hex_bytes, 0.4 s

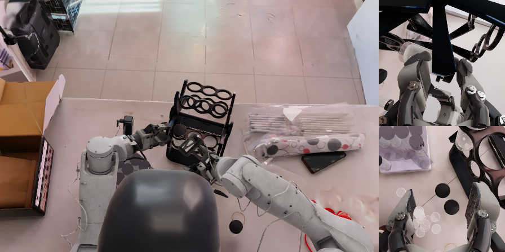R 31 976 410, -53 70 47, 67 1 74, 72. L -62 970 522, 78 31 54, 11 -92 36, 32. Camera 1241, 2 87 49, 100 -2 0

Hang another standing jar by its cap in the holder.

55A8688EC8008087F9661800800800800800800DE9
